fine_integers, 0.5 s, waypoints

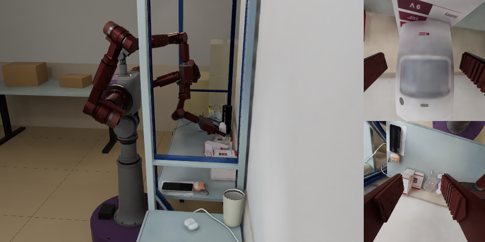R 380 -162 404, 8 -12 -99, -26 96 -13, 45. L 576 120 96, 86 19 -47, -22 98 -2, 92. Camera 516 -1775 854, -10 93 -34, 99 10 0
38033,-16233,40352,-4050,30453,-1966,4493,57645,11969,9649,-2357,20457,1194,9154

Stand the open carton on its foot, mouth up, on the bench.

38059,-16231,40336,-4042,30450,-1962,4510,51013,10284,8358,-8437,19892,2053,9166
